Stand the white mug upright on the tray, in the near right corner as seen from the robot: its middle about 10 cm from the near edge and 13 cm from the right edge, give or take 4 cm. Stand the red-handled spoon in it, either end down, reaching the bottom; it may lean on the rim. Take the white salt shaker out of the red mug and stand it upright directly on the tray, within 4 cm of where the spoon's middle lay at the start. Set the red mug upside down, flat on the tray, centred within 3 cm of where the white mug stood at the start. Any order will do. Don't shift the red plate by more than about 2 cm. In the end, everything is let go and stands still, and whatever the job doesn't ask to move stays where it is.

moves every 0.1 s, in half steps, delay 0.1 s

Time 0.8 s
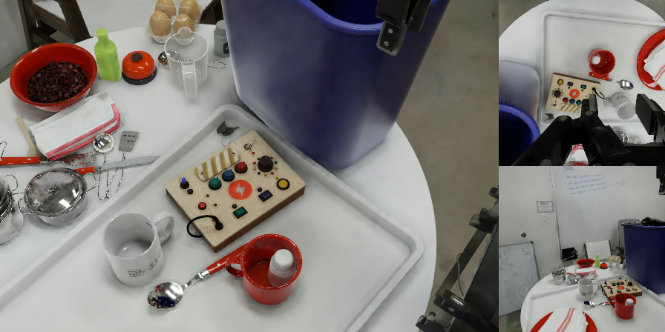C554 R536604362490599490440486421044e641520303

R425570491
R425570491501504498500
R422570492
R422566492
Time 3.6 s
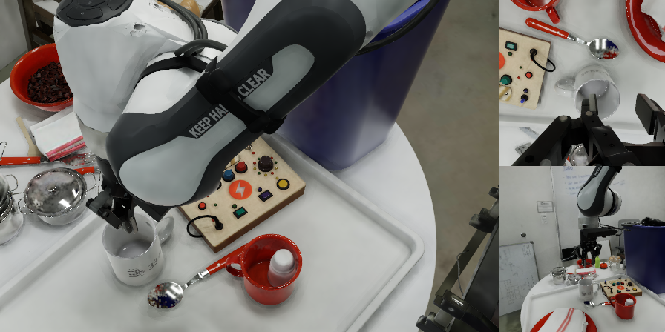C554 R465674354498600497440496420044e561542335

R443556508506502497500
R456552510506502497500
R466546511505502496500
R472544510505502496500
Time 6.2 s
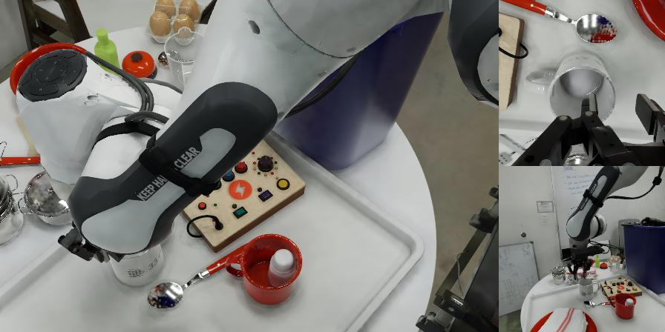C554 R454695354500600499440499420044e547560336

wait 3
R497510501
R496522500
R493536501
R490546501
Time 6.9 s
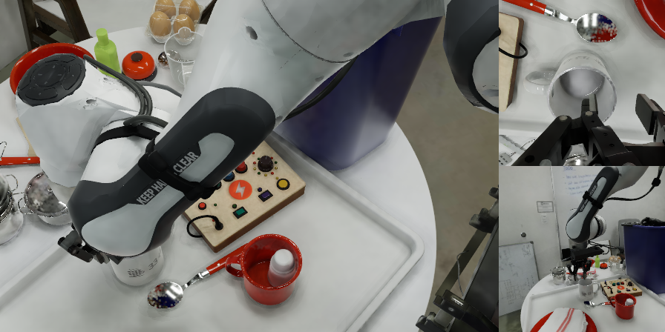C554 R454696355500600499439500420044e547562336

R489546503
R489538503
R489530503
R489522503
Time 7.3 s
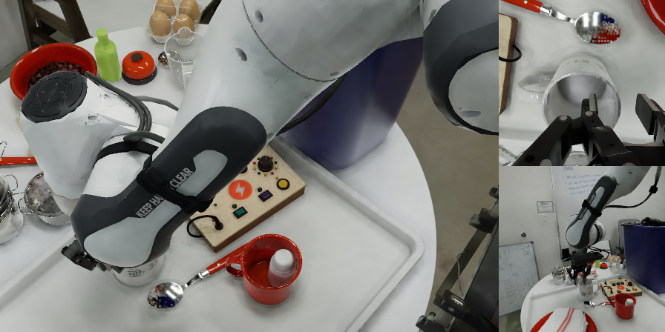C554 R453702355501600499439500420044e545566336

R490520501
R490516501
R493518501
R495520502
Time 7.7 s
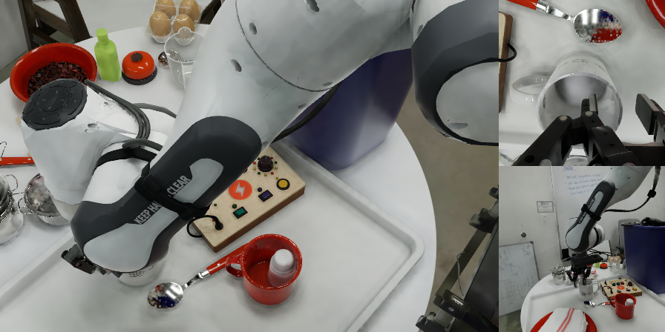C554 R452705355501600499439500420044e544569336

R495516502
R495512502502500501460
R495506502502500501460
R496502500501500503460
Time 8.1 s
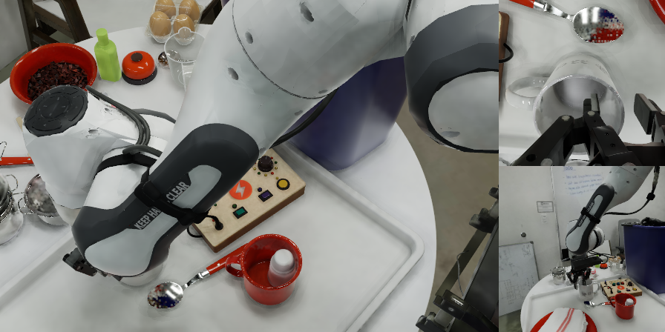C554 R452708355501600500439500420036e543571336

R497500501501500503470
R497500501499500502480
R500500500500500500490
R500500500500500500493
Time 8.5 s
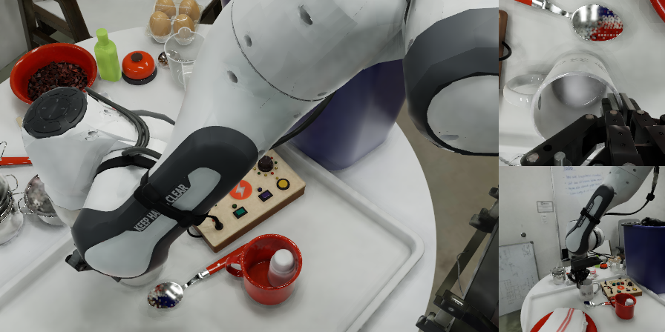C554 R452708355500600500440500420008e543571336

R500500500500500500493
R500500500500500500493
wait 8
R500486500
R500474500
R500444500
R502414501
R507376499
R517348498
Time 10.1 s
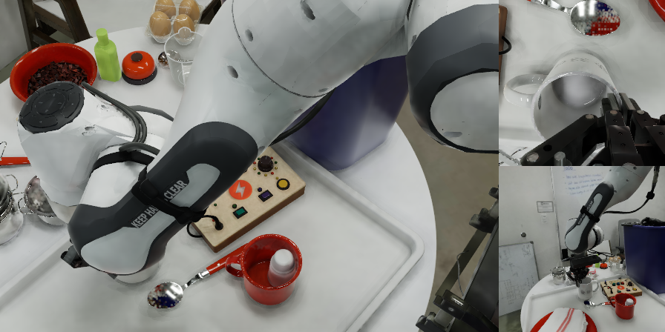C554 R450704355499600500440500420008e544569336

R556348494499488497493
R594362490497476496493
R627402490498466495493
R644438491497460494493
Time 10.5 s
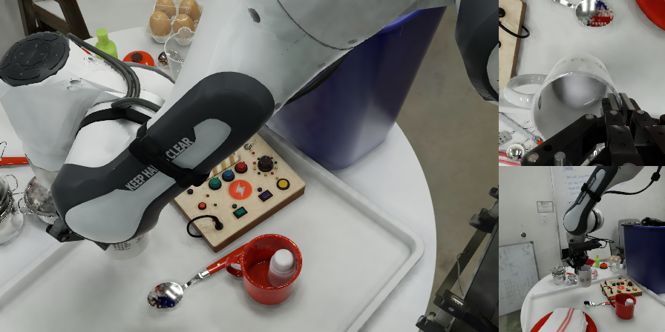C554 R451687356498600502444500417007e549557335

R639460492497460496493
R633472491496460500493
R629474489496458503493
R620472489496460503493
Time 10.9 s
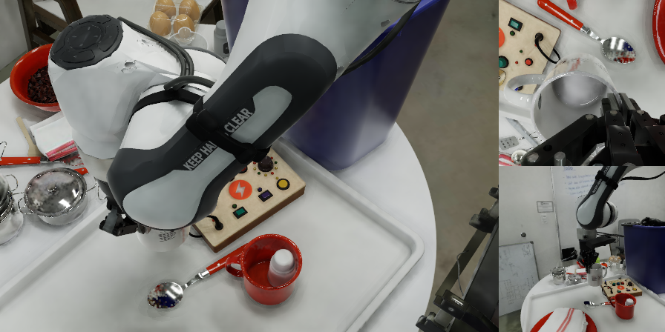C554 R468684357502600501459501409007e557546336

R620468489498458504493
R619466490498458504493
R615466490500460504493
R617466491500460504493
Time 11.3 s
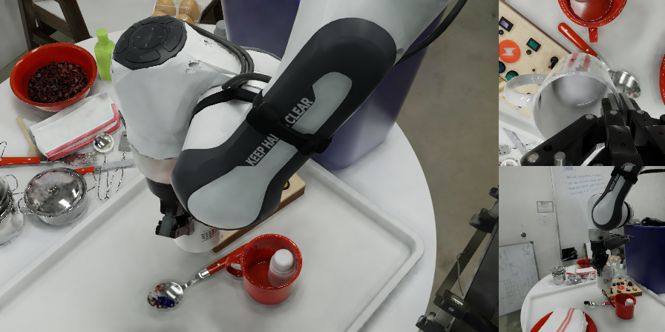C554 R482684356502600500476500403007e563540337

R618466492500458504493
R614466492500460504493
R613466494500460504493
R615466495500458504493
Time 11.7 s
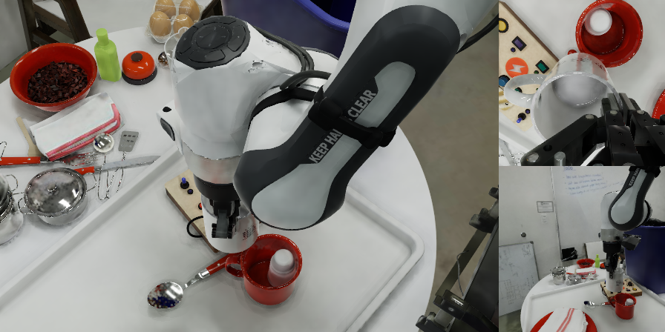C554 R496684356502600500494500400007e570534338

R609466496500460504493
R611466497502460505493
R611468497502458505493
R607468497502460505493
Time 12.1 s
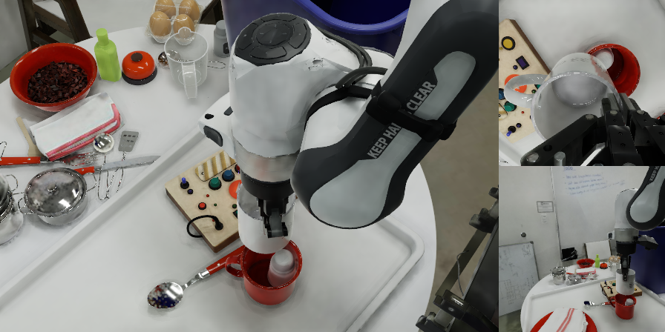C554 R510684356502600499512498401007e577529338

R609468496502460505493
R610468499503460506493
R603468500503462506493
R605476501503460506493
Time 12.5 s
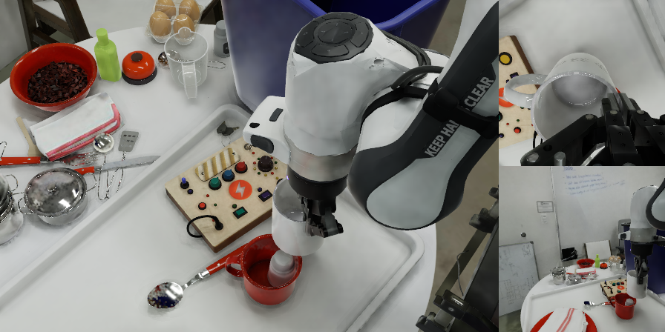C554 R525684355502600498530497405007e584526337

R605486501504460505493
R595490502506464506493
R579512502506470506493
R562532504503476506493
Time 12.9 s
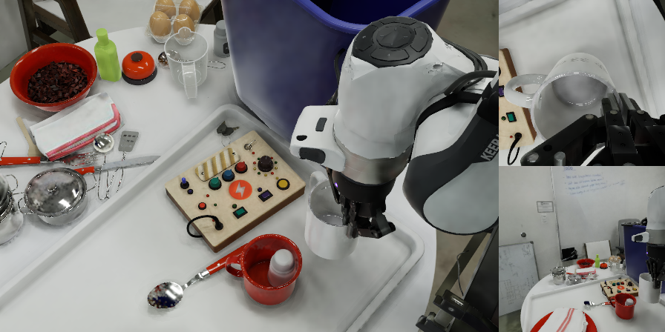C554 R538685355503600498546497411007e588524337

R539556503503484506493
R520570497502490505493
R506570494500496504493
R495564493
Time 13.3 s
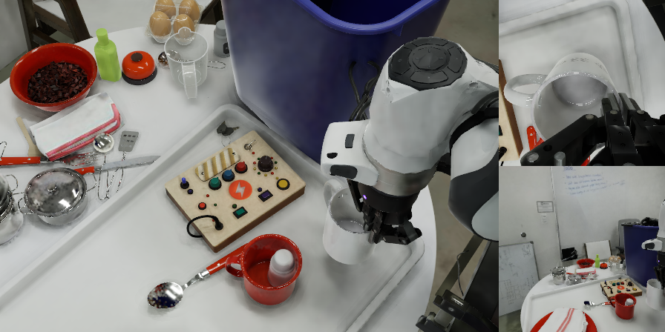C554 R545693356501600500553499415007e582528341

R488554500
R486542504
R487532507
R488518505
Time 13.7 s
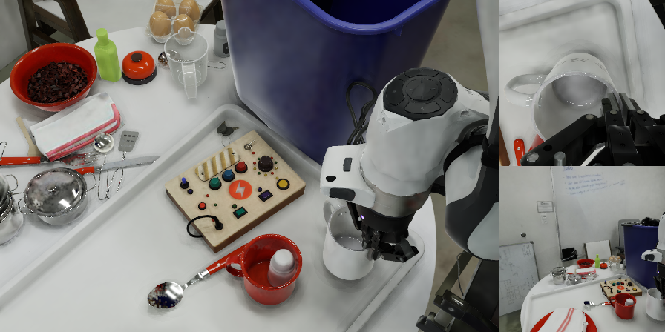C554 R546702355502600499554498416007e572535343

R488510505
R491506504
R491506504
R492508502
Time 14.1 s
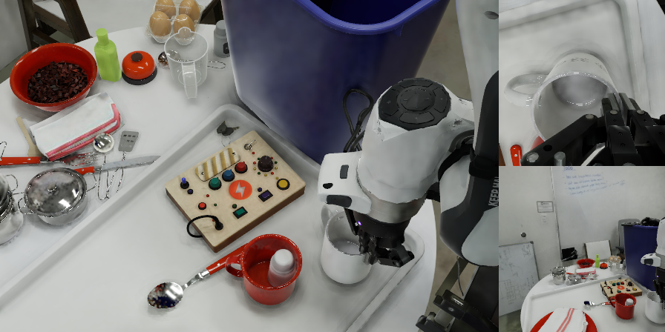C554 R545706355502600499554498416007e568539344

R492508502
R492506502
R492504502501500503525
R494502503501500503525
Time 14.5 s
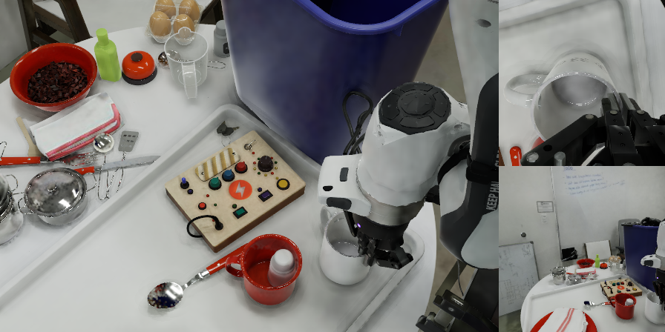C554 R545707355501600499554499416008e566540344

R494502503501500503523
R495500502501500503514
hold
hold
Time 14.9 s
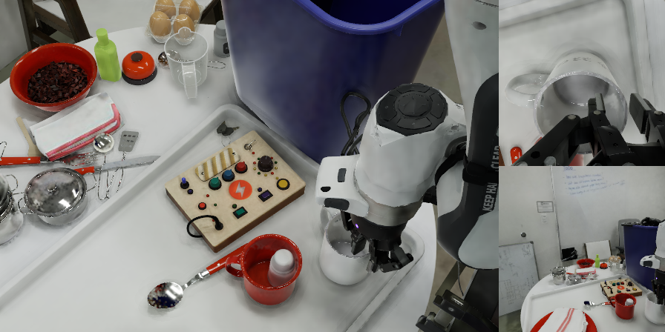C554 R545708356501600500554499416032e566541344

hold
R500496500
hold
hold
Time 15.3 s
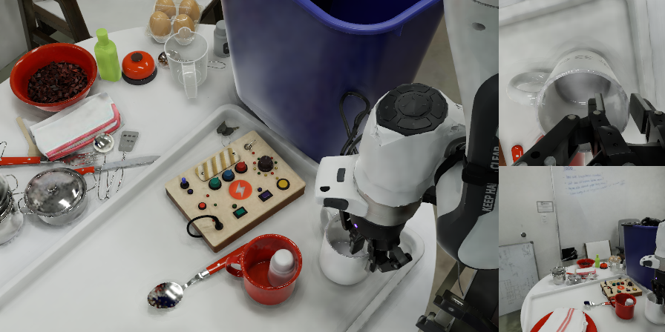C554 R544708356501600500554500416032e565541344

R504498497
R504498497
R504498497
R504498497
R504496497
R504496497
R504496497
R504496497
R504496497
R503496499
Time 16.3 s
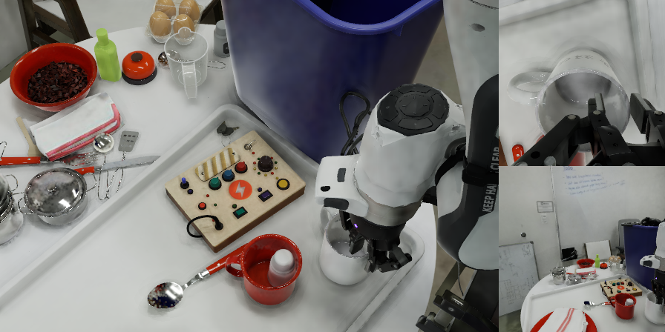C554 R544708356500600500554500416032e565541344

hold
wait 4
R500486500
R500474500
R500460500
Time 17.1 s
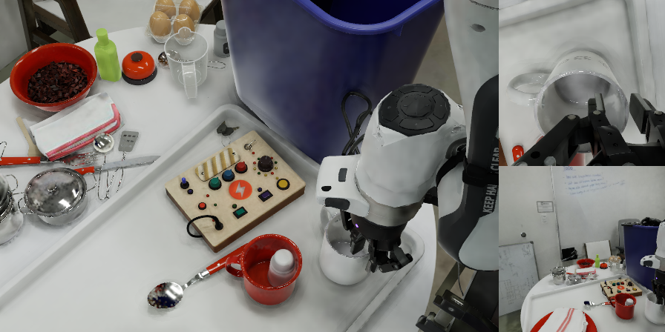C554 R544708356500600500554500416032e566540344

R503448499
R501432498
R499418497
R473430492501498494500
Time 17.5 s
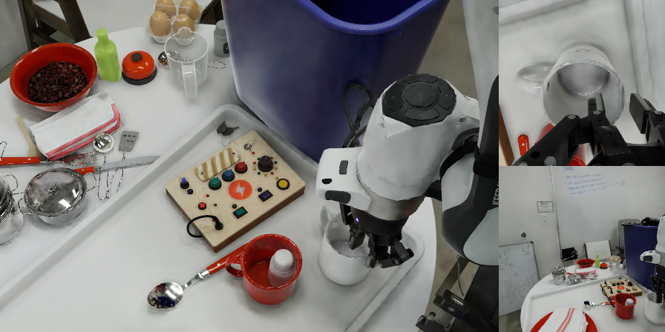C554 R543702355499600500554501416032e570536342

R448444487504498493500
R438462484505498491500
R422480480505500491500
R411494479506502489500
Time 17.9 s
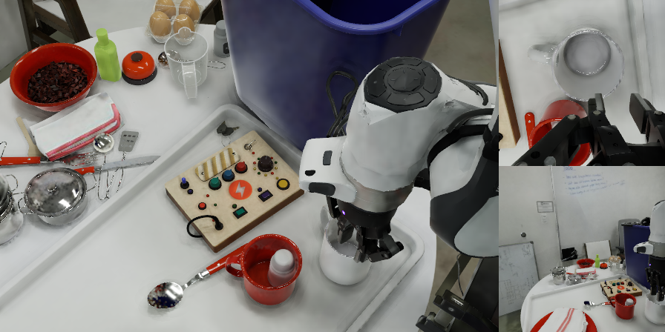C554 R537694353500600501556501417032e577530338

R409500482506502489500
R405508486504502489500
R401516493504502489500
R403522497504504489500
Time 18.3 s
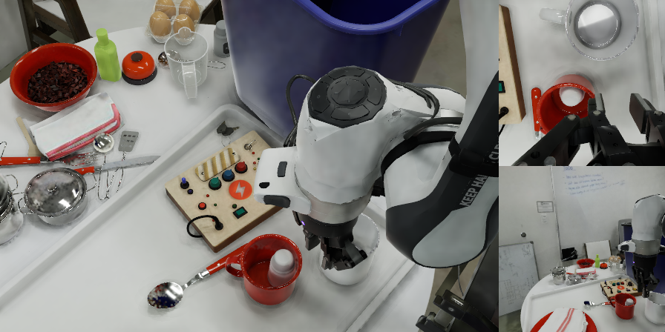C554 R524692349503600504557501418032e575530335

R401528505504504489500
R398532510504504489500
R402534512503504490500
R401538518503504490494
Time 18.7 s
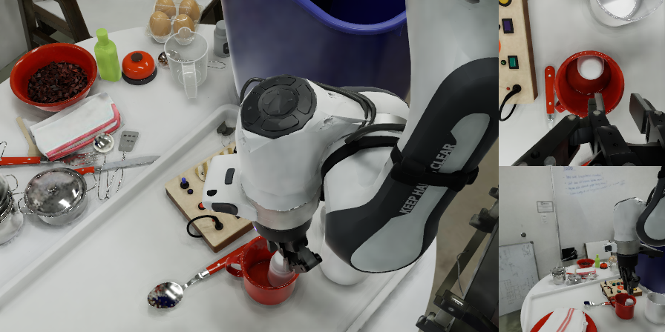C554 R511693349506600506557501418032e569534334

R399540522504504489494
R404540525504504489495
R401546526504504489500
R403552527506504489500
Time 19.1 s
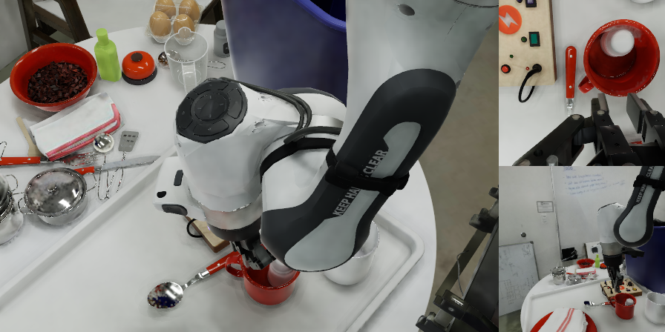C554 R498695352509599508558501418026e562540335

R408554527505502491500
R432546520502504492500
R454554518502504492500
R469558515502504492500
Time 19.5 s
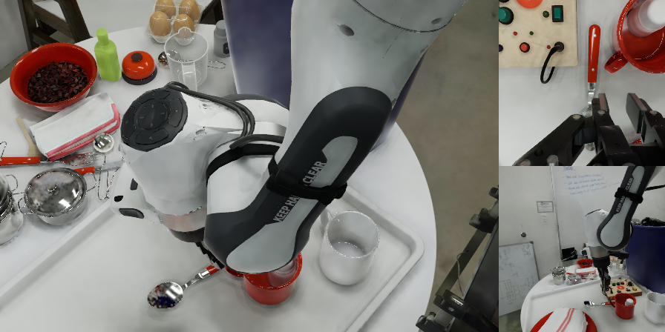C554 R487699354511599509558501419026e556548336

R477560513501504494500
R480558512503502495500
R483552511503502495500
R485538510503502495500
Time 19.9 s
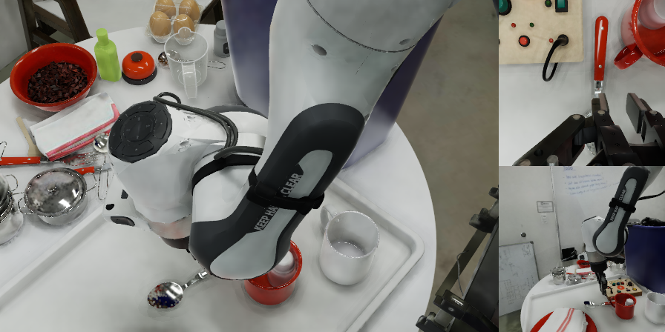C554 R484705355512599509558500418026e552553337

R489534512505502496500
R492530514505504496500
R495532513505504496500
R495534513504504497500
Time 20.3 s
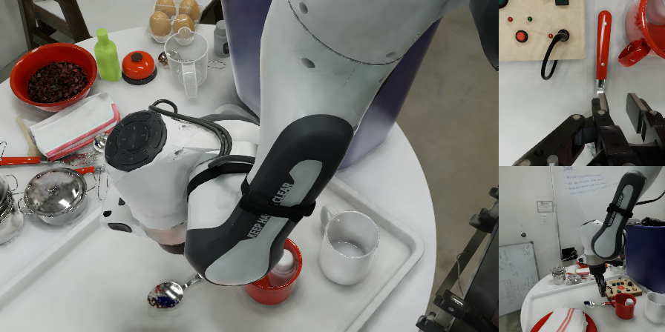C554 R483708354513599509558500419026e550556337

R496536511
R494532511
R493526512
R491522511
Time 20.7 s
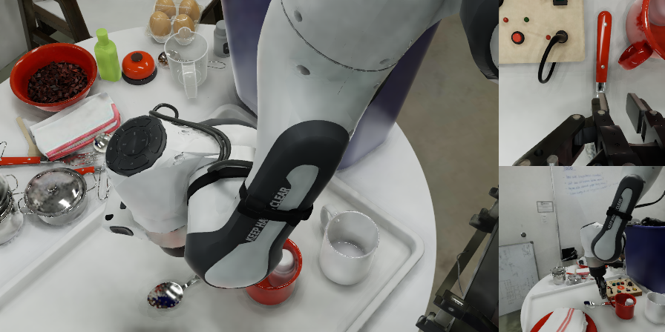C554 R484711355514599508558499419026e549558337

R491518511
R491518511
R491518511
R493518512
R494518511
R494518511
R494518511
R494518511
R494518511
R494518511
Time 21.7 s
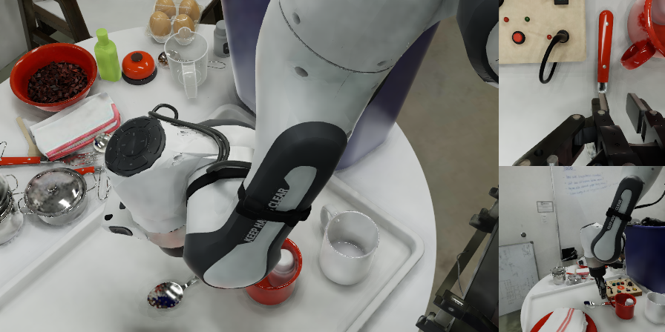C554 R483711355514599509557499418026e549558337

R496514507
R497508505
R497502505
R497498505
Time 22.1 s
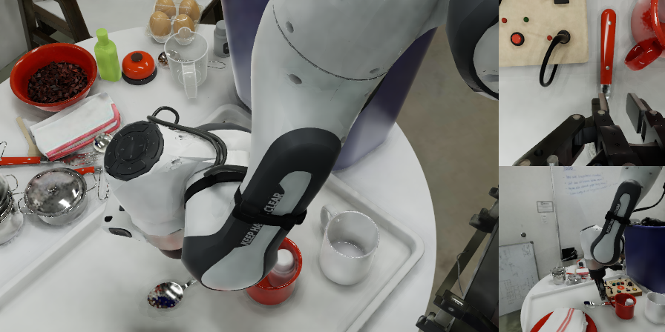C554 R483714355514599509556499417026e548560337

R498498504
R500498504
hold
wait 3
R502508505
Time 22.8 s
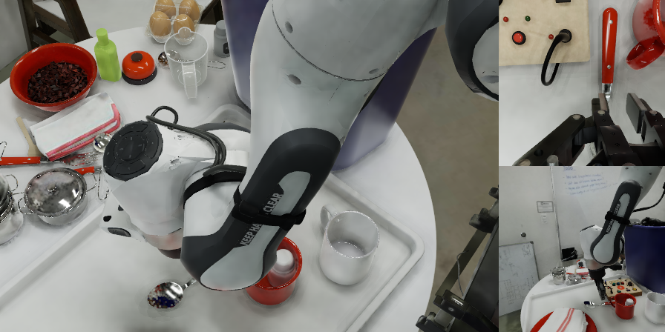C554 R483713356514599509556500417026e548560337

R503518506
R503530506501502498500
R502536508
R501538507500504500500
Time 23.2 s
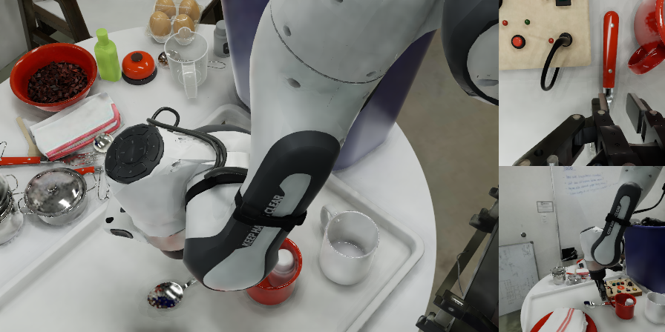C554 R484715356515598510556500417026e547562338

R499530506
R497526505
R495522504
R496520503
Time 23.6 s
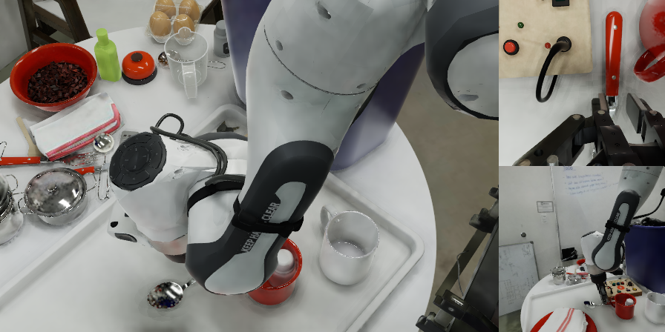C554 R484720357515598510555500416026e546565338

R496514503499502502500
R497516501
R497516501
R497514501
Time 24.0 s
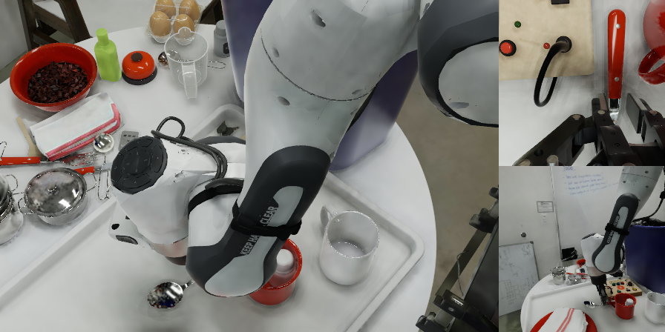C554 R484722358515598510554500416026e545567338

R497510501
R497506501
R497502501
hold
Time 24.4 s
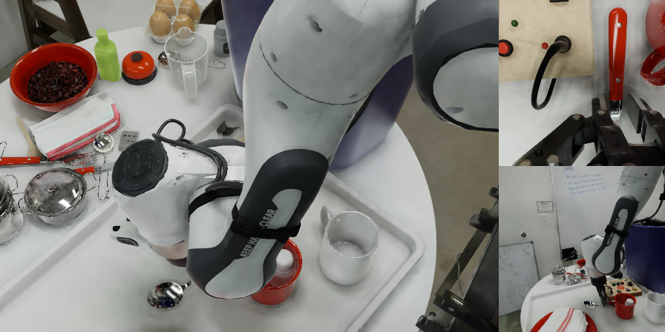C554 R484723358515598509554500416026e545568339

hold
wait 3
R500502500500500500475
R500502500500500500475
R500502500500500500478
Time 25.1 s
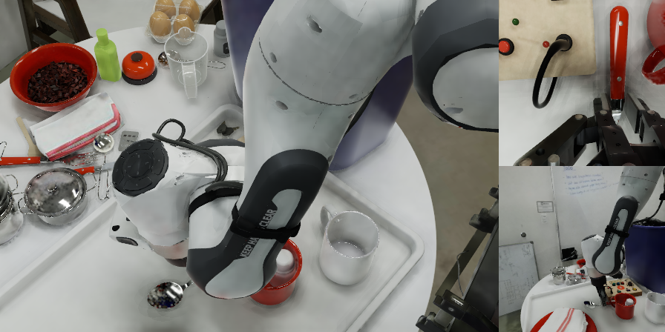C554 R484724358515598509554500416017e545568339

R500500500500500500488
R500500500500500500489
R500500500500500500489
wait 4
R493492501
R485482503
R480458503
R483436502
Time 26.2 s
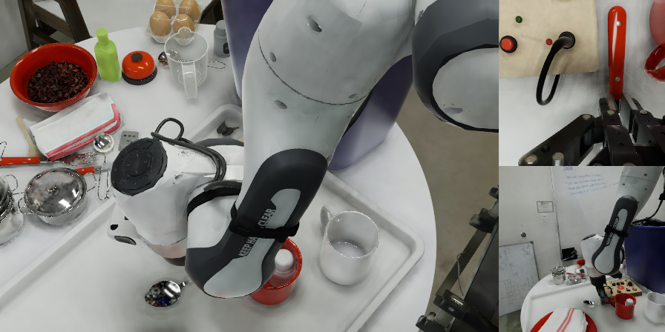C554 R482723358514599510554501416012e545568339

R494400499
R503370495
R513348493498500495490
R524336490497500494490
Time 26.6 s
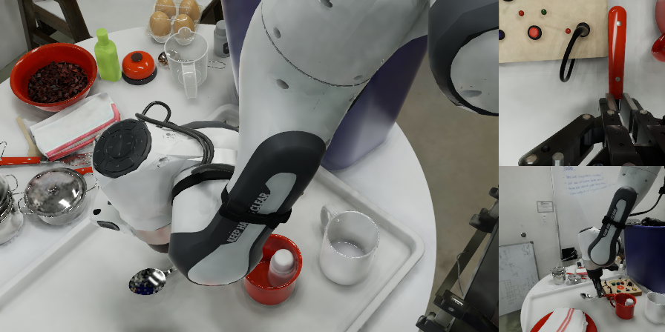C554 R477713360512599511554503416012e547563338

R553340491503496486490
R576348491510494478490
R601378494517488468490
R615406499525486463490
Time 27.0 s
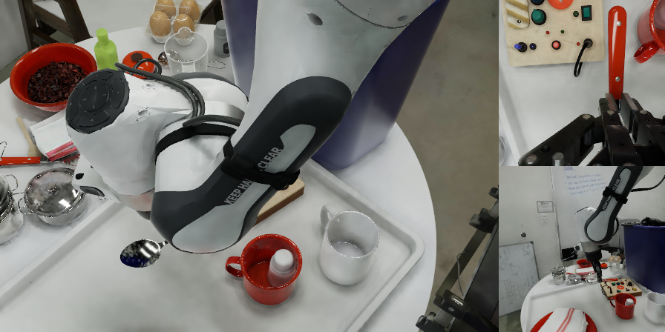C554 R480692361517597515554503416012e554550336

R595440498521488470490
R595456502524490470490
R600462509527490467490
R609458514532488463490
